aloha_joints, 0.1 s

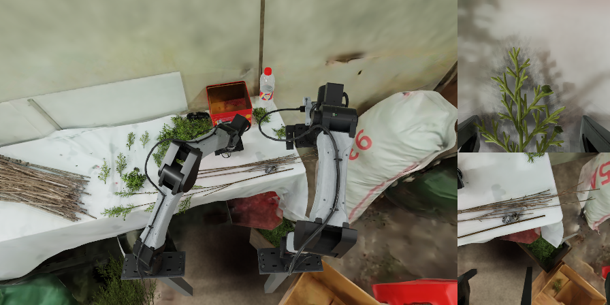R joints -13 77 98 -85 -6 -11, 272 -273 309, 46 1 -89, -1 -100 -2, 98. L joints -35 138 108 -39 -21 -42, 475 -31 14, 47 9 -88, 19 -98 0, 75. Camera -192 -45 938, 57 1 -82, -3 -100 -3
[-0.616, 2.402, 1.877, -0.682, -0.359, -0.737, 0.76, -0.226, 1.344, 1.716, -1.478, -0.112, -0.184, 0.99]

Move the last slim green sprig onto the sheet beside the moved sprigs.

[-0.613, 2.397, 1.860, -0.681, -0.353, -0.731, 0.77, -0.226, 1.344, 1.716, -1.478, -0.112, -0.184, 1.00]
